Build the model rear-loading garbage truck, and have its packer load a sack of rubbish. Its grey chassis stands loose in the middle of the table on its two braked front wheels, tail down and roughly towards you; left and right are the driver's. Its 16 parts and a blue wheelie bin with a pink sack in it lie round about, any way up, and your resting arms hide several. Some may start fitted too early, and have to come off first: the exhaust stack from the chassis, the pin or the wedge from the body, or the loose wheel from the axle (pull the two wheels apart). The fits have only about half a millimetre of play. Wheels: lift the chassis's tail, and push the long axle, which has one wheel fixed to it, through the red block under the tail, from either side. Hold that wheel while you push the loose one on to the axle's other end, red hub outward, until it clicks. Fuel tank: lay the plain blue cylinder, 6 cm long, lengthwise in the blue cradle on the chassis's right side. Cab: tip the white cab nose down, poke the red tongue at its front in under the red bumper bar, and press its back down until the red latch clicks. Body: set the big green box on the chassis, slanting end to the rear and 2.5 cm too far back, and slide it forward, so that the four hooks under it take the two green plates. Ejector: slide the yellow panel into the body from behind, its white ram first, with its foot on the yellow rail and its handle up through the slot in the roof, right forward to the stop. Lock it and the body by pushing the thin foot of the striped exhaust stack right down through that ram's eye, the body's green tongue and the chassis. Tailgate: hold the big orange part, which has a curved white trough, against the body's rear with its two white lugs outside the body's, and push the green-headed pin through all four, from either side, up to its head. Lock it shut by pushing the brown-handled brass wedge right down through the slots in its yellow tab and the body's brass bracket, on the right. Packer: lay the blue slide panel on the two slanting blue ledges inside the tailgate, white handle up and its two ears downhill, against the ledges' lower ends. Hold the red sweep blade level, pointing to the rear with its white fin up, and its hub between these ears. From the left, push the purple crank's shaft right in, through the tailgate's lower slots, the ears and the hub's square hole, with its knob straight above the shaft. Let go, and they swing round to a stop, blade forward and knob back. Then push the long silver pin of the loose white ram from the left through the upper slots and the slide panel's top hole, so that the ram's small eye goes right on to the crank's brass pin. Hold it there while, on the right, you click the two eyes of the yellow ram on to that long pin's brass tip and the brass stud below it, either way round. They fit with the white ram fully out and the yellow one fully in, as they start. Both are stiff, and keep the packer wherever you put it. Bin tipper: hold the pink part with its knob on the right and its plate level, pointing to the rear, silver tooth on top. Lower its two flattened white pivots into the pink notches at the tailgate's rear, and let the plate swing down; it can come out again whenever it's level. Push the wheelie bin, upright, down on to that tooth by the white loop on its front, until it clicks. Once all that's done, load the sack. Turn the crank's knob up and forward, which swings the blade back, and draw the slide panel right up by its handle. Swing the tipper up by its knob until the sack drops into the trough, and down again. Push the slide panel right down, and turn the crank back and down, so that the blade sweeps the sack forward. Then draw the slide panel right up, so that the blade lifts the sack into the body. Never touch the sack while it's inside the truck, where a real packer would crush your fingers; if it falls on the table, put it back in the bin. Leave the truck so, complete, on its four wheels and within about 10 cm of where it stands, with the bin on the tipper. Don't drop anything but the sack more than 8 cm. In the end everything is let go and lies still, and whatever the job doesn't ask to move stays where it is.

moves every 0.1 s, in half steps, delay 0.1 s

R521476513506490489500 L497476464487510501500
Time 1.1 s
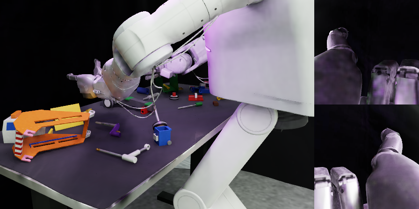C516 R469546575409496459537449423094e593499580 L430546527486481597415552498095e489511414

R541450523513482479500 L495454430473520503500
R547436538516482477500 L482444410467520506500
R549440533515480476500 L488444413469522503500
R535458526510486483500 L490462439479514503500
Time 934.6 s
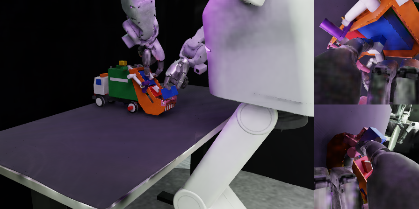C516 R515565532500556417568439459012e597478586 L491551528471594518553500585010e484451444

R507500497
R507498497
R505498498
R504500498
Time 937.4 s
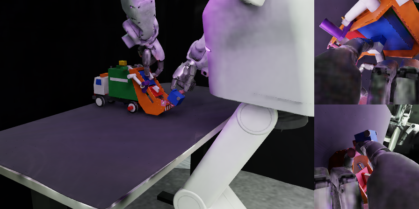C516 R523567528499556417568439459012e601479587 L491551528471594518553500585010e484451444

R504504498
R504504498
R505506498
R505508498
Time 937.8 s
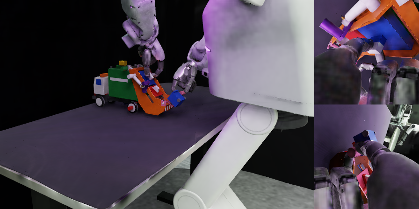C516 R523568527499556417568439459012e601479587 L491551528471594518553500585010e484451444

R505506498
R504504498
R502506499
R504506498
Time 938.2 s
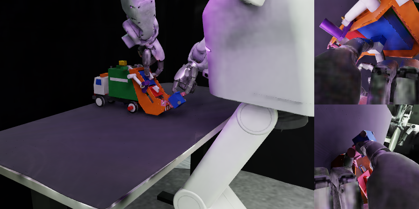C516 R524569527499556417568439459012e601480587 L491551528471594518553500585010e484451444

R504506498
R504508498
R504508498
R502506499
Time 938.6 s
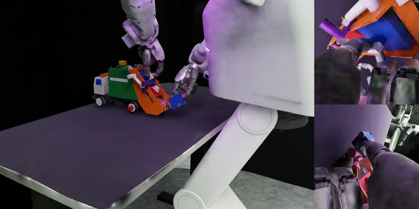C516 R525570527499556417568439459012e600480587 L491551528471594518553500585010e484451444

R502506499
R502506499
R502506499
R502508499
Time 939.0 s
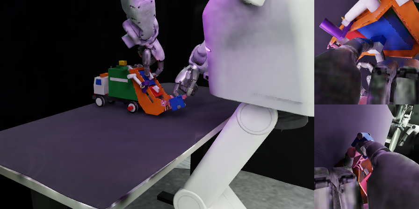C516 R525571527499556417568439459012e600481587 L491551528471594518553500585010e484451444

R502508499
R500506500
R500506500
R500506500
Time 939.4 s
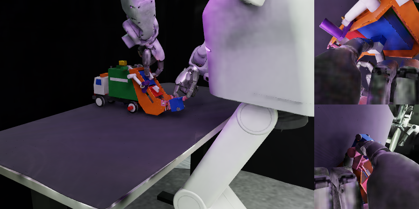C516 R525573526500556417568439459012e599482586 L491551528471594518553500585010e484451444

R500508500
R500508500
R500508500
R500506500
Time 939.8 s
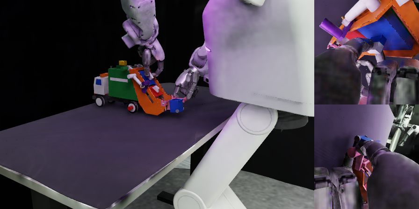C516 R525574526500556417568439459012e599482586 L491551528471594518553500585010e484451444

hold
hold
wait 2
R500500500500498500518
R500500500500500500518
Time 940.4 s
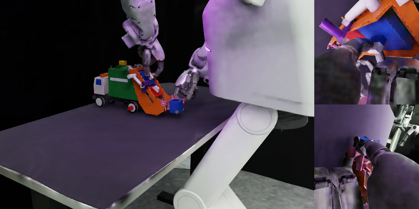C516 R525575526500556417568439459012e599483586 L491551528471594518553500585010e484451444

R500500500500500500512
hold
hold
hold
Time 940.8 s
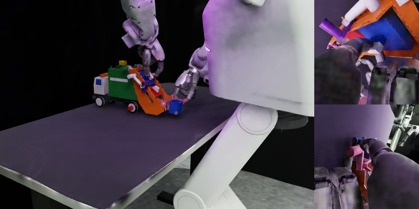C516 R525575526500556417568439459024e599482586 L491551528471594518553500585010e484451444

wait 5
R500490515500500500521
R501480528500500500521
R500468550501500502511
R500458565
